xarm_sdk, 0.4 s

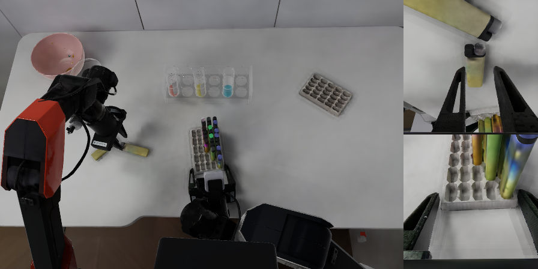R 277 10 14, 92 14 -36, 14 -99 -2, 78. L 348 235 37, -6 -20 -98, 96 -27 0, 26. Camera 8 -15 868, 40 5 -92, 3 -100 -4
right.set_servo_cartesian([277.0, 10.1, 14.1, -177.1, -68.8, 5.4])
right.set_gripper_position(694)
left.set_servo_cartesian([347.8, 235.2, 37.5, -179.8, 11.9, 74.1])
left.set_gripper_position(228)

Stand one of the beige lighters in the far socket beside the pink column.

right.set_servo_cartesian([277.0, 9.9, 14.3, -176.8, -68.8, 5.2])
right.set_gripper_position(590)
left.set_servo_cartesian([343.7, 236.4, 21.1, -179.9, 12.4, 75.6])
left.set_gripper_position(226)
